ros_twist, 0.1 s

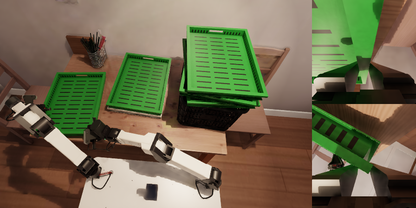R 199 400 66, 19 85 -50, -87 -9 -48, 20. L 338 708 54, 61 5 -79, -9 100 0, 16. Camera -177 -16 1004, 54 3 -84, 8 -100 2

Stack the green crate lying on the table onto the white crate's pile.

right_twist: {linear: {x: 0.000, y: -0.033, z: 0.160}, angular: {x: 0.00, y: 0.00, z: 0.00}}
right_gripper: {position: 0.000}
left_twist: {linear: {x: -0.002, y: -0.027, z: 0.156}, angular: {x: 0.00, y: -0.05, z: 0.02}}
left_gripper: {position: 0.000}
